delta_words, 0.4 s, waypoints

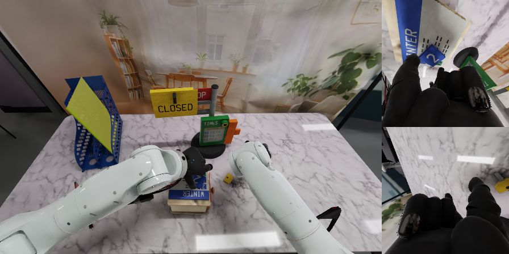R 271 597 342, 8 99 -8, -58 -2 -82, 60, tips 0 -99 206, 8 -177 204, -3 -121 122, 12 -123 89, 27 -118 103. L 13 554 280, 16 98 -13, 49 4 87, 61, tips -34 96 222, -31 168 205, -22 118 121, -8 119 114, 8 117 107. Camera 704, 0 73 68, 100 0 0

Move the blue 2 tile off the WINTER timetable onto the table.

R right 0 close 1t500500500i500500500 L right 1 down 14 near 1 tipaway 0 close 1
